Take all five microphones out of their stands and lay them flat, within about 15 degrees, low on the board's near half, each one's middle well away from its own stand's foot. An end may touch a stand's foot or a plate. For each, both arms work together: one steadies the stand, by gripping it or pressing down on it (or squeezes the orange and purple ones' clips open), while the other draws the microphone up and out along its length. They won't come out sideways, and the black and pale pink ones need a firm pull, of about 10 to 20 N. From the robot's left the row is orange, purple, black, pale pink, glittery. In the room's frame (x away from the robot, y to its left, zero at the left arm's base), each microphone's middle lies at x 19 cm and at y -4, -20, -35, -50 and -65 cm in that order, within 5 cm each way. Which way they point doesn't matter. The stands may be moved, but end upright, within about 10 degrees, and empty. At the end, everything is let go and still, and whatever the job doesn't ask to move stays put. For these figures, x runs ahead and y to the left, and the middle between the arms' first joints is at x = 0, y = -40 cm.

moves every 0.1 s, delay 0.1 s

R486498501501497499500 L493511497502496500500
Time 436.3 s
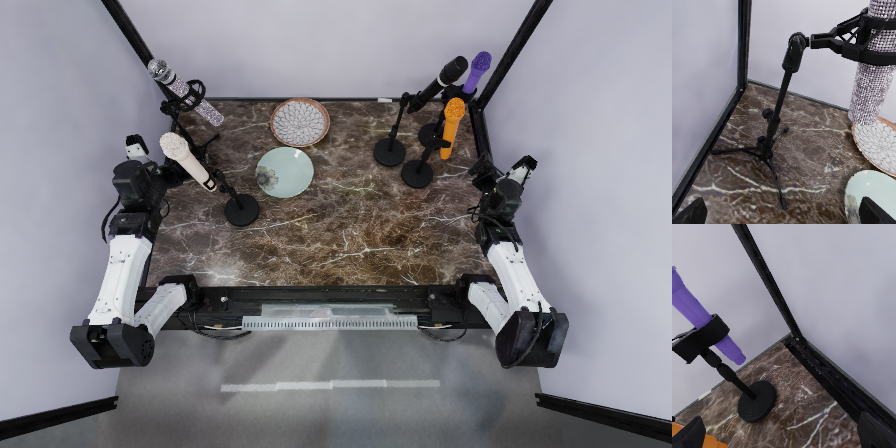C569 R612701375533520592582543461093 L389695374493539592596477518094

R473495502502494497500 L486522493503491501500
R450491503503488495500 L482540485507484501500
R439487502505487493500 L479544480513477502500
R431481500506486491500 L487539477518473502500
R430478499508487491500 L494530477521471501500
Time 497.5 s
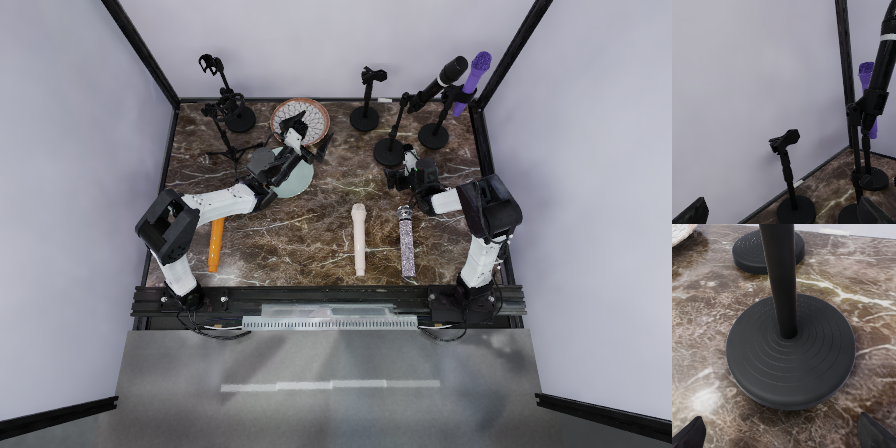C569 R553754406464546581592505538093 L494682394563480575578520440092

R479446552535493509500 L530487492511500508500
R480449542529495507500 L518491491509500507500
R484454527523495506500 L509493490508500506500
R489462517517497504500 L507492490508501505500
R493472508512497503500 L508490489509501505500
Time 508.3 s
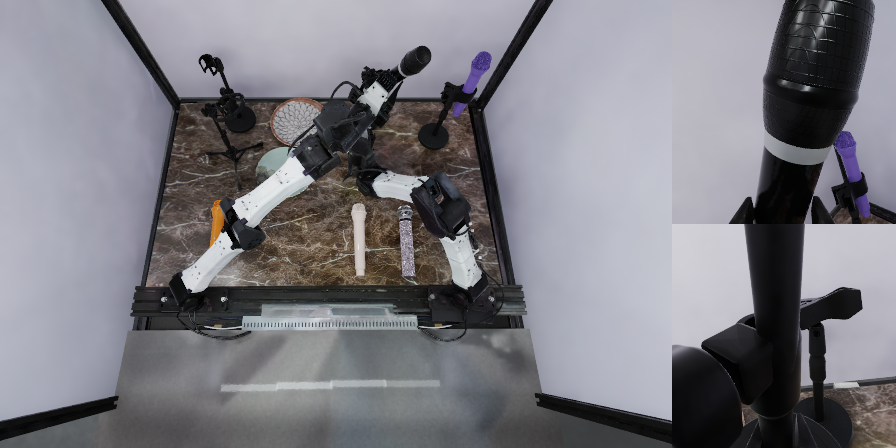C569 R516713423500501600599511500016 L534646396565477573576532443035

L500485488503501498490
L499486490502501498490
R500503500 L499487491502501498490
R500503500 L499488491502501498490
R500503500 L499487491502501498490
R500503500 L499488492502501498490
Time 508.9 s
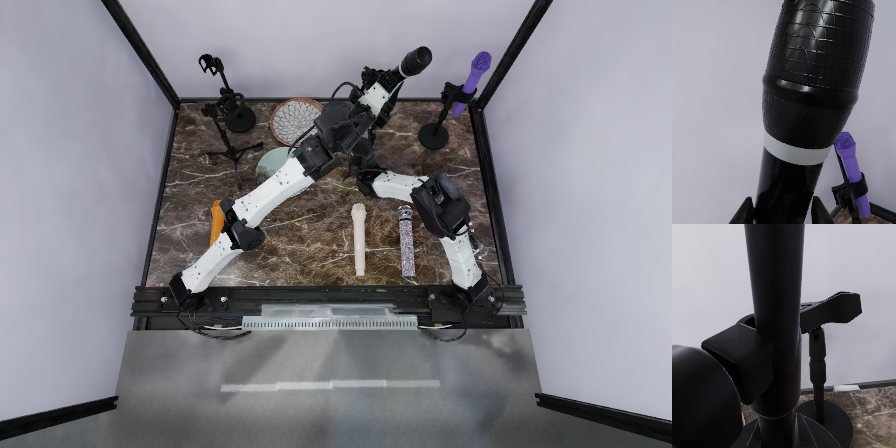C569 R516712423500499600599511500016 L534646395564477573576533444035

R500503500 L499488492502501498490
R500503500 L499488493502501497490
R500503500 L499488493502501497490
R500503500 L499488493502502497490
R500503500 L499488494502502497490
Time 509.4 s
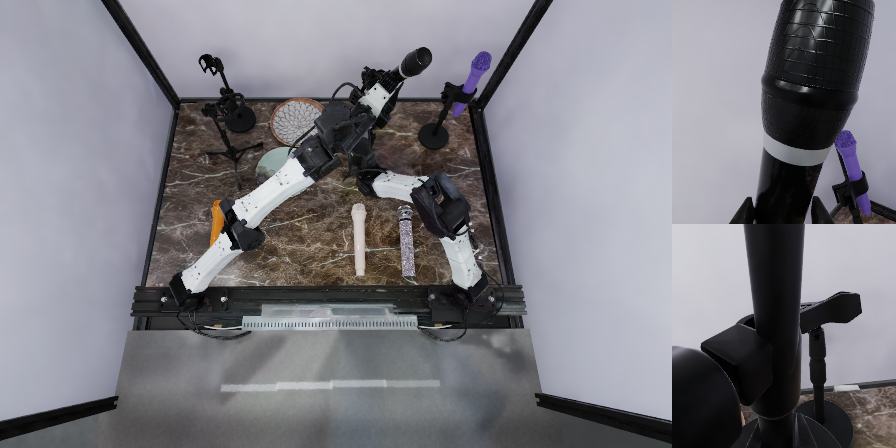C569 R516712423500499600599511500016 L534646395564478574576533444035

R500503500 L499489494502502497490
R500503500 L499489494502502497490
R500503500 L498489495502502497490
R500503500 L498489495502502497490
R500503500 L498489495502502497490
R500503500 L498489495502501497490
R500503500 L499490495502501497490
R500502500 L499489496502501497490
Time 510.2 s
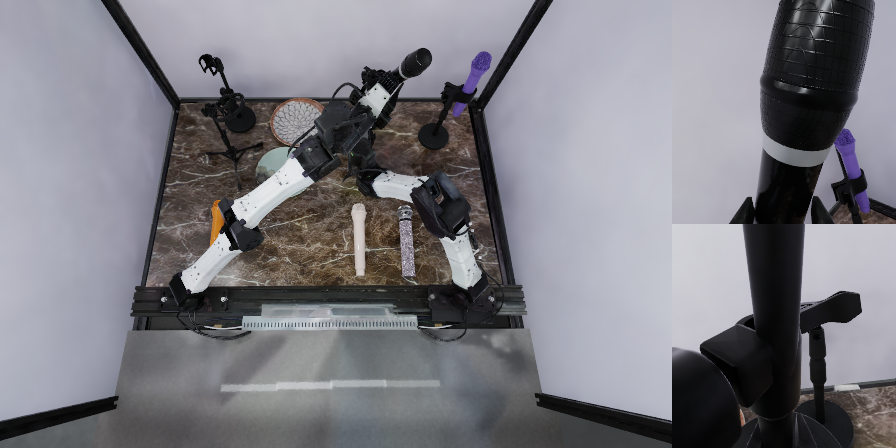C569 R516712423500499600599511500016 L534646395564479574576533444035

R500502500 L499489496503501497490
R500502500 L498489496503501497490
R500502500 L498489497502501497490
R500502500 L498490497502501497490
R500502500 L498490497502501497490
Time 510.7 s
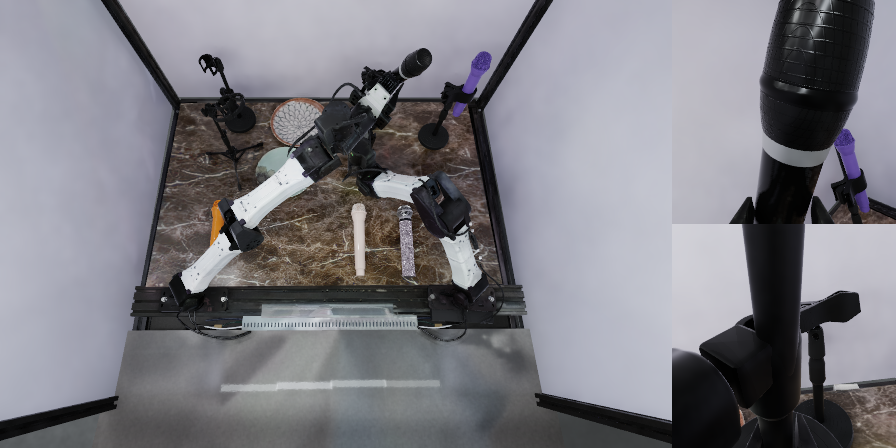C569 R516712423501500600599511499016 L534646395564479573575533444035

R500503500 L498491497502501497490
R500505500 L498493499502500498490
R500508501 L499496501
R500509501 L499498501
R499509501
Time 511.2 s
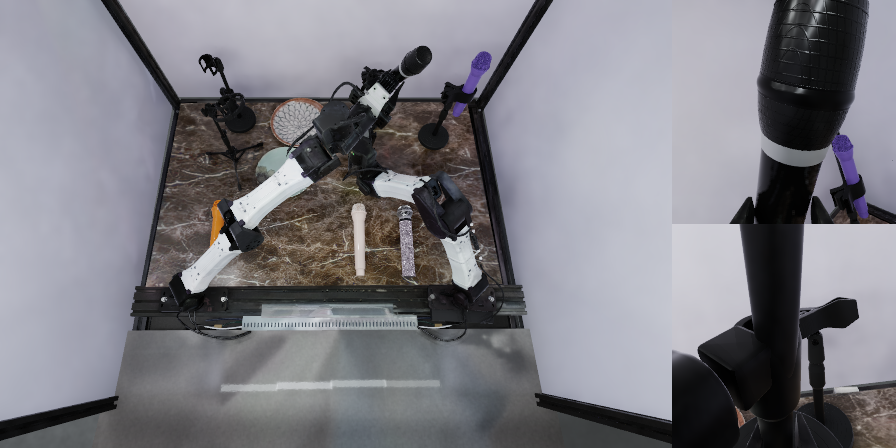C569 R517710423501499600599512499016 L534643393565477573575533443035

R499509501
R499508501
R500508501 L500487495503501496490
R500508501 L498477487505503493490
R500509501 L498477487505503493490
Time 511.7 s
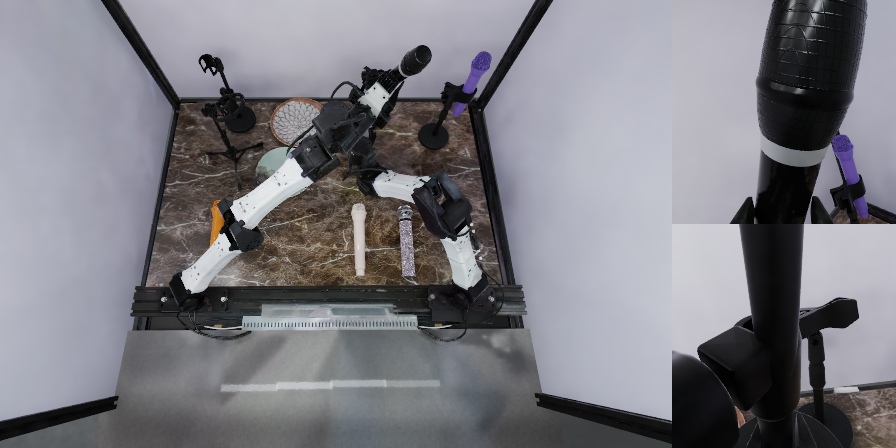C569 R516710423501499600599512499016 L533643393565477573576533443034

R500509501 L499480488505503494490
R500509501 L500483490504503495490
R500510501 L501486491504503495490
R500511501 L501487492504502495490
R500511501 L501486491504502495490
R500510501 L500487492504502495490
R500510501 L500487492504502495490
R499510501 L500487492504502495490
R499511501 L500487493504502495490
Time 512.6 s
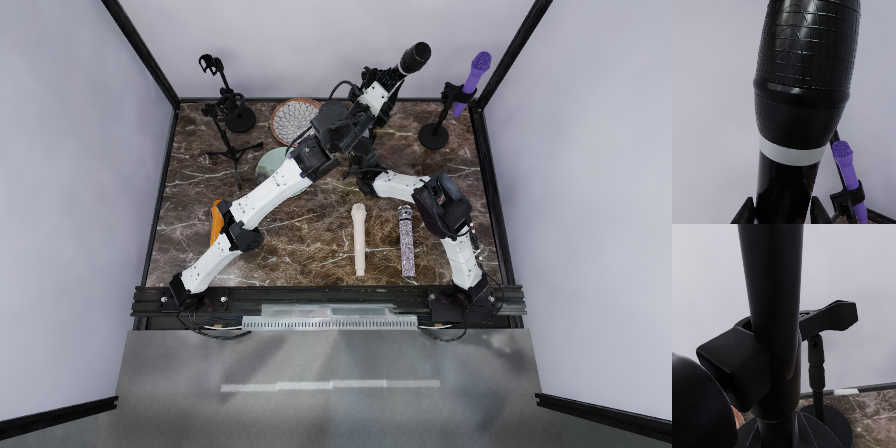C569 R517709423501498600599512499016 L533641392565475572575532443034

R499511501497500498490 L499488494503502495490
R499513501497500498490 L498488496503501495490
R499513501496499497490 L498489497503501496490
R498514501496499497490 L498489497503501495490
R498514501496499497490 L497489498503501495490
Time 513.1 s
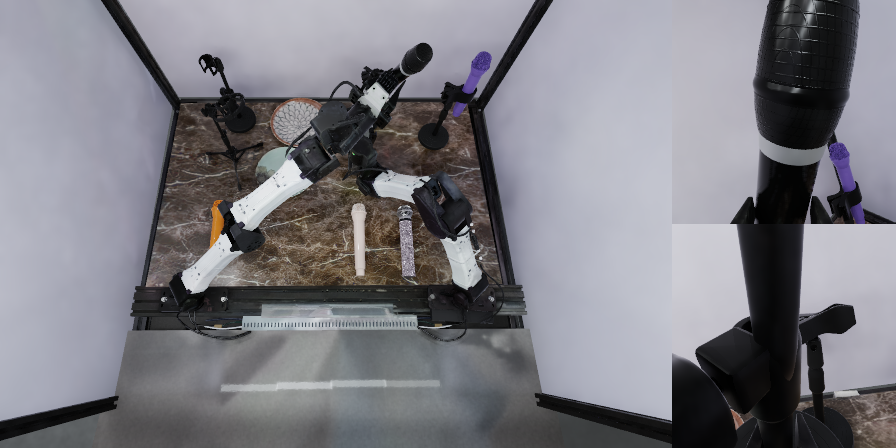C569 R517708423502497600599513499016 L534640391566475571575532442034

R498514501496499497490 L498508512500498499490
R498514501496499497490 L499526527496495503490
R498525501496499497490 L498537527496495502490
R498536501496499497490 L498547525496496502490
R498534501497499497490 L498546524496496502490
R498532501497499497490 L497544523496496503490
R498524499498499496490 L494536520496496504490
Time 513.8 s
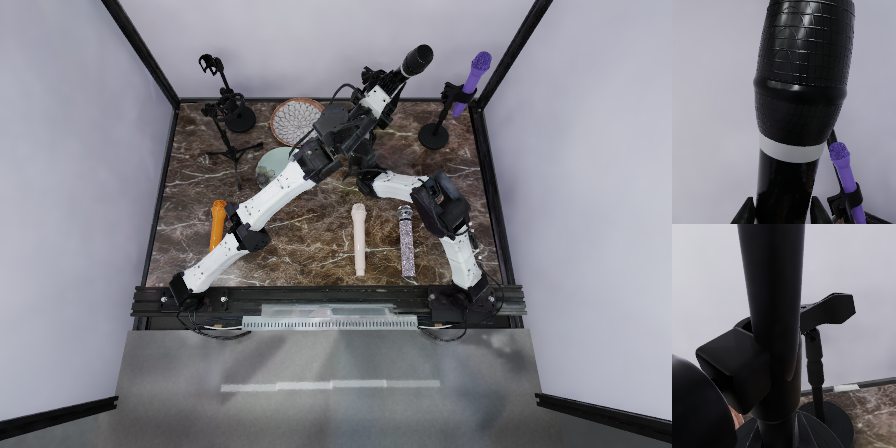C569 R517715424503500600599515497016 L536646394566474571575533442034

R496511498500498495490 L490523515496496502490
R496504497501498495490 L488517511497497501490
R496503497501498495490 L488515510498497501490
R496502498501498496490 L486504501499498498490
R496498499502498496490 L484492491500499495490
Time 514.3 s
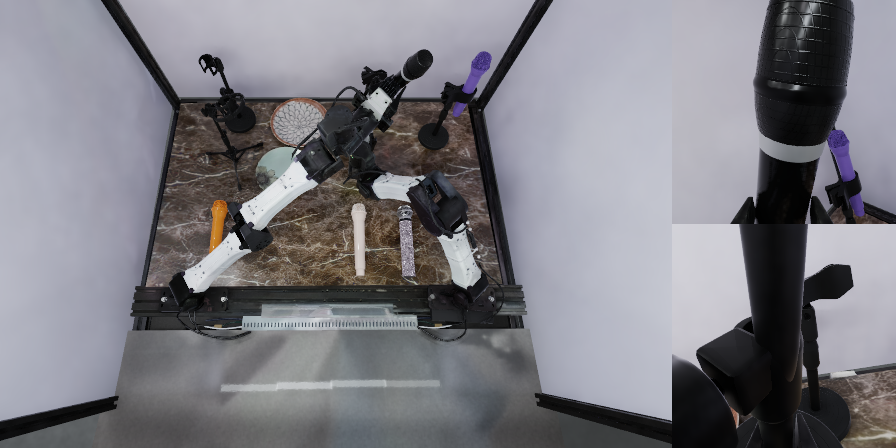C569 R518720424503503600599513497016 L536650396566477572575531442034

R496492499503499497490 L484488488501499495490
R497490499503499498490 L484486487502499495490
R497490499503499498490 L485487487502500496490
R497492499 L485488487502500496490
R497493499 L486489487502500496490
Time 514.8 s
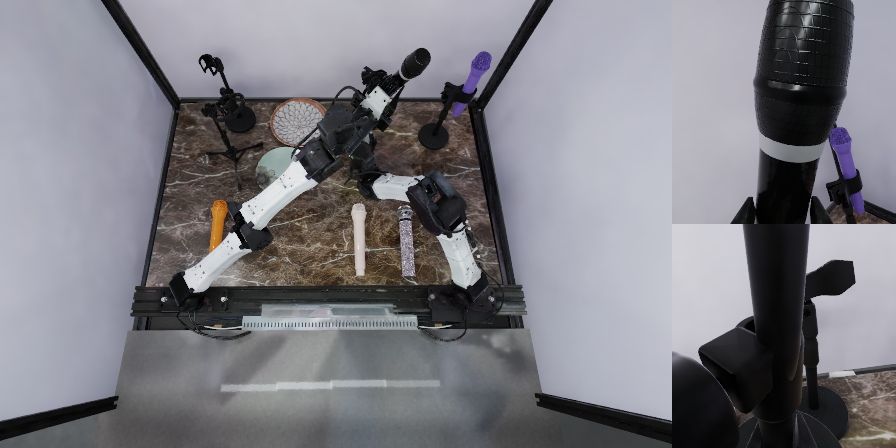C569 R518719424502502600599512498016 L535649396564477573576530442034

R498494499 L487490488502501497490
R499495499 L487491489503501497490
R499496499 L488492489503502497490
R499497499 L488493489503502497490
R499497499 L489493489503503497490
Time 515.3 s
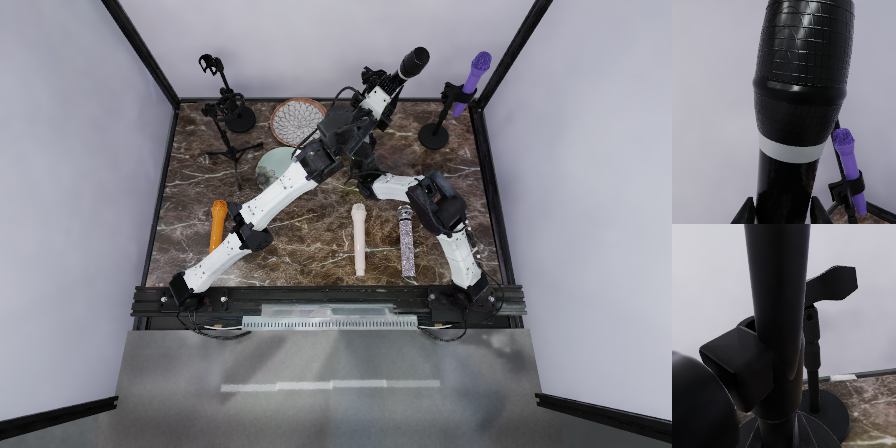C569 R518718424501501600599511499016 L535649396563478575577529444034

R499497499 L489493490503503497490
R499498499 L490494491504503496490
L490494491504503496490
L490494492504503496490
L490494491504503496490
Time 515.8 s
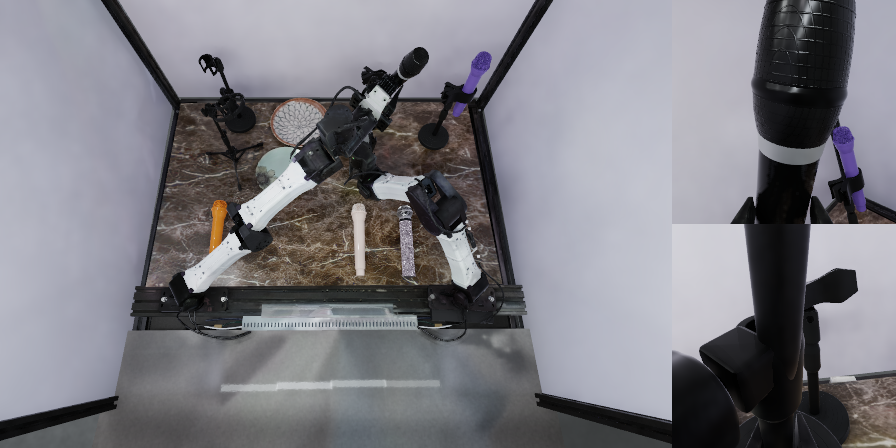C569 R518718424502500600599511498016 L534648395563479575577530444034

L490494492504503496490
L490494492504503496490
L490494492504503496490
L490494492504503496490
L490494492504503496490
L490494492504503496490
L497490497502501497540
L497490497502501497540
L497490497502501497540
R502492502502501504490 L492494505501498499524
R505492503503501504490 L491498509501496501519
R507490504503502504490 L492502510500496502512
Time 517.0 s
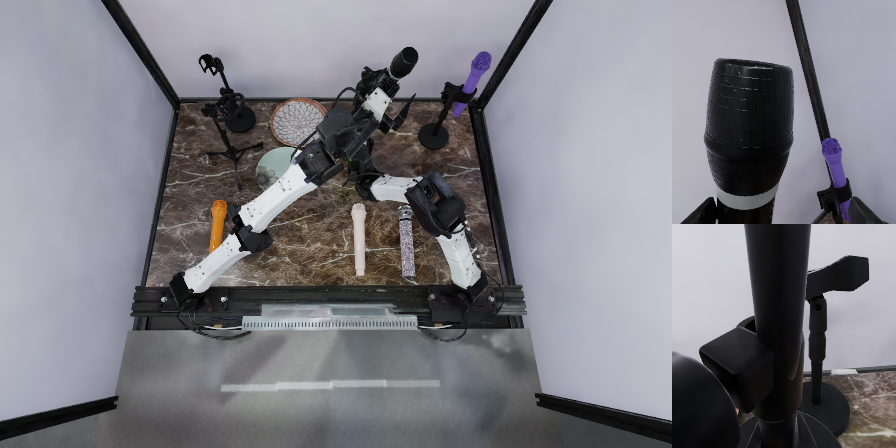C569 R516721423499505600600505500016 L536645391566475571575527440092

R507487504505502506490 L492503511500495502500
R507487504505502506490 L492503510500495502500
R505487503505502506490 L494503508500496502500
R503488502504501506490 L494503508500496502500
R503490502504501505490 L494503507500496501500
R503492502503501504490 L495502507500497501500
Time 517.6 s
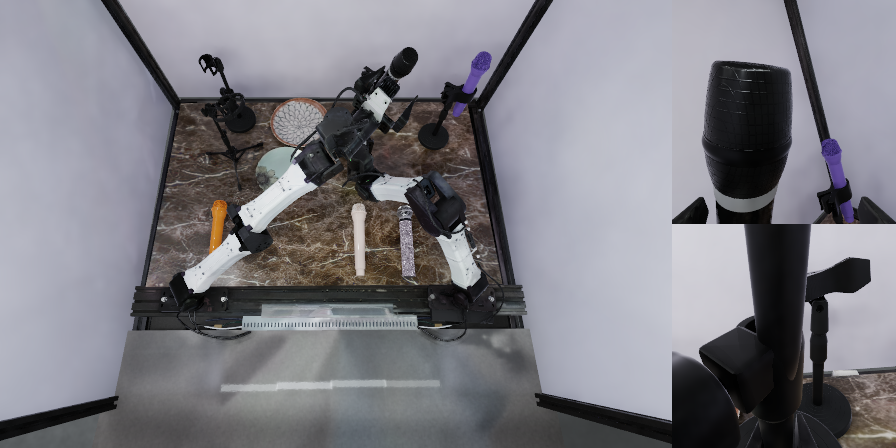C569 R516720423499503600600507501016 L536645391566475571575528441092

R503494501502501503490 L496502506
R503497501 L497502503
R503499501 L499501501
R502500501
L501499498
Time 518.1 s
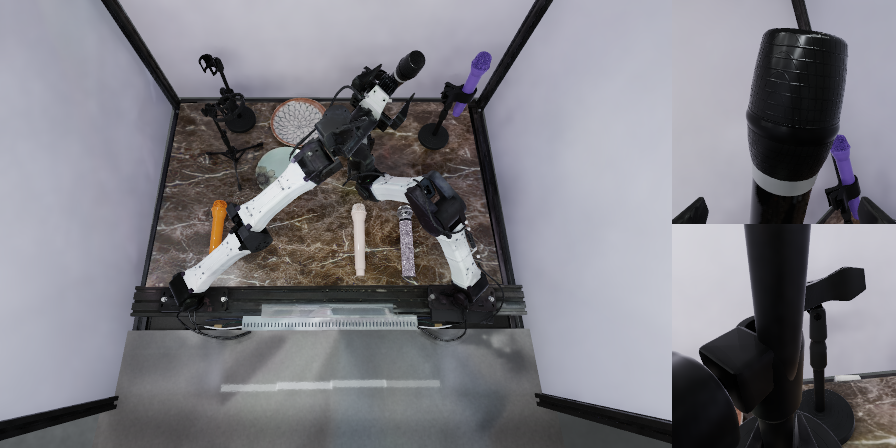C569 R516718423500500600599510500016 L535646393564477573577529443092

L501499498
L500498498
L500498498
L500498498
L500498498
L500498498
L500498498
L500498498
L499498499
L499498499
L499498499
L499498498
L499497498
L499497499
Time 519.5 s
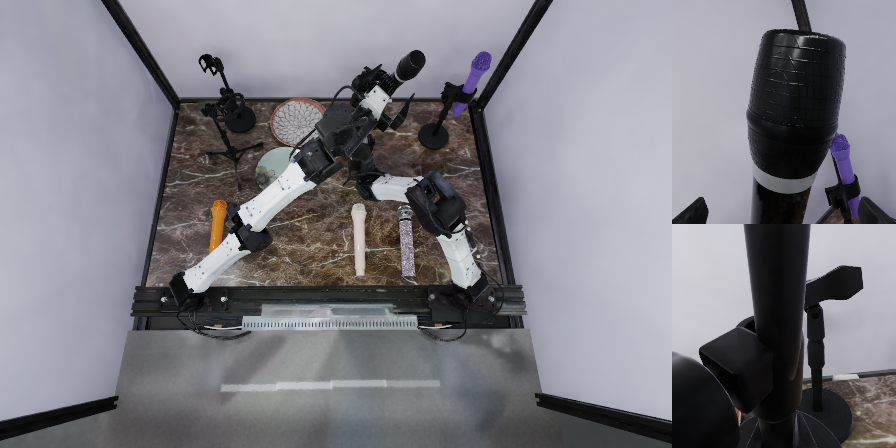C569 R516719423500501600599510500016 L535646393564477573577529442092

L499498499
L499497499
L499497499
L499497499
L499496499
L500495499
L500494500
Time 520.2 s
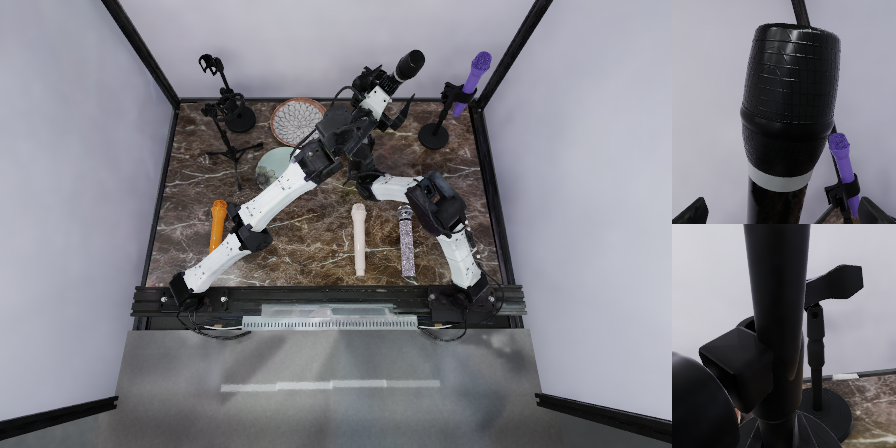C569 R516719423500501600599510500016 L535646393564477573576529442092

L501495501
L501499502
L503506502498500503500
L505516503497500505500
L504522503496500506500
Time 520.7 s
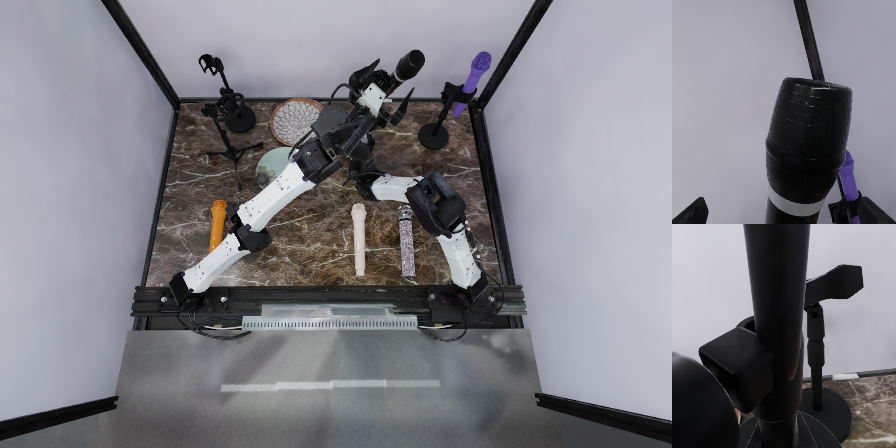C569 R516719423500501600599510500016 L533641392562471572578527444092

L500522501496500506500
L494520497497500504500
L485515492
L477514488
L471517483
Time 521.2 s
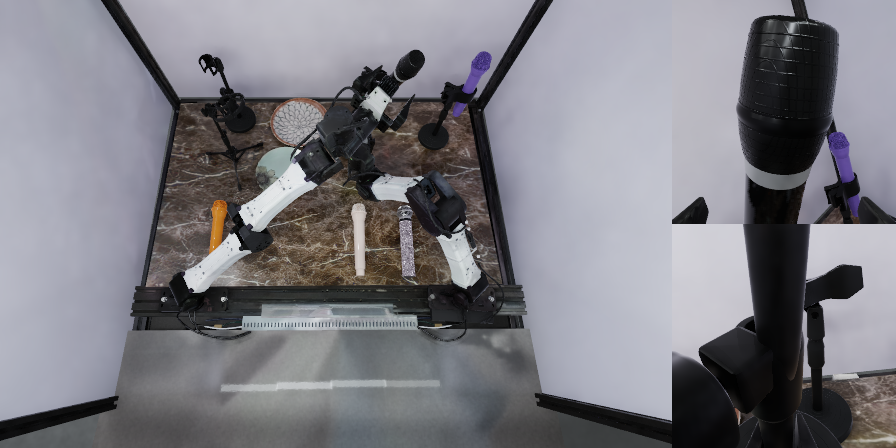C569 R516719423500501600599510500016 L535647394564477573576529442092

L464521479
L457526475
L450530470
L443534466
L438538463
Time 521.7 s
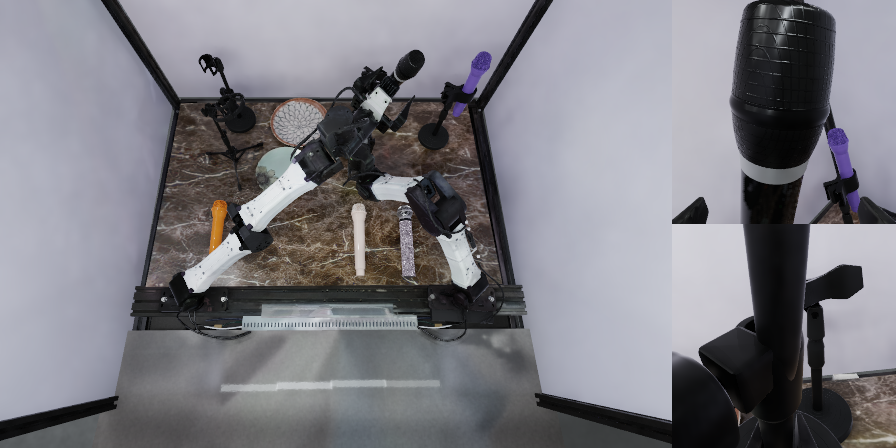C569 R516719423500501600599510500016 L535648394564479574576530442092

L434541460
L431544459
L430544458
L430544458
L431544458
L431544458
L431544458
L431545458
L431545458
L431545458
L431545458
L431545458
L431545458
L431545458
L431545458
L431545458
L431545458
L431545458
L431545458
L431546459
L431546458
L431546458
L431546458
L431546459
L431546459
L431546458
L431546458
L431546459
L431546459
L432547459
L432547459
L432548459
L432549459
L432549459
L500495500
L502494501
L503495501
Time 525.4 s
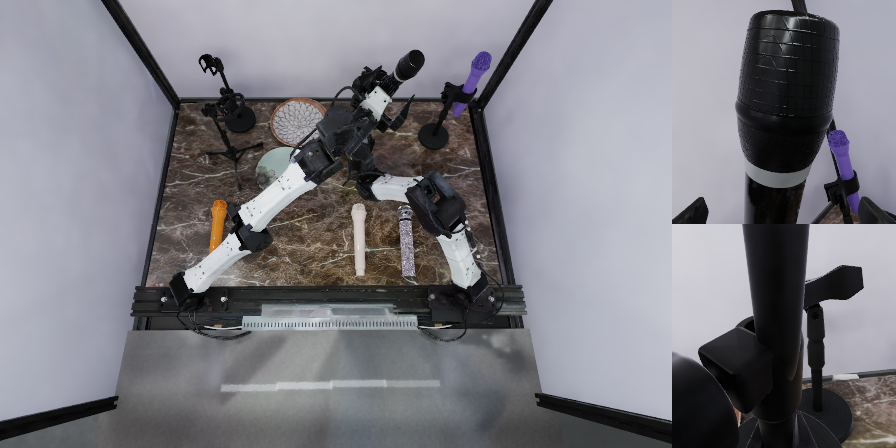C569 R516719423500501600599510500016 L534644393564476573577528443092

L507508504
L522540513494500509500
L541579525489500517500
L556605534485500523500
L560612536484500525500
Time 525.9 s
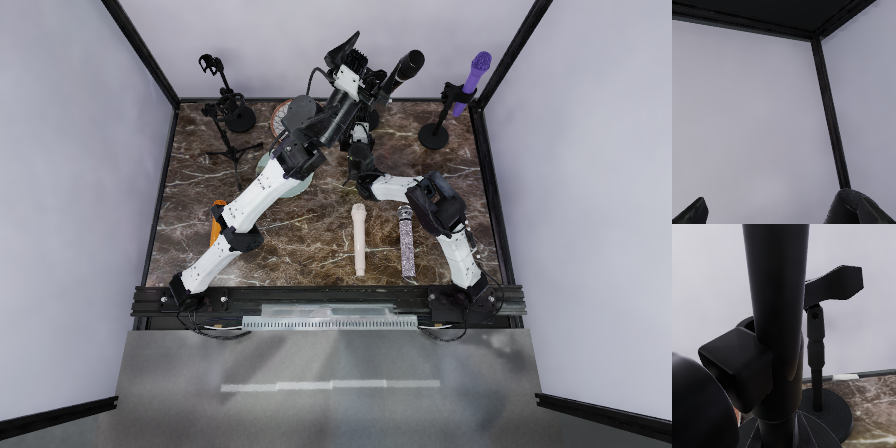C569 R516719423500501600599510500016 L522618386556455569582520446092

L546615528478500536500
L530614518472500545500
L516604509474500543500
L495569497481500531500
L491551494490500518500
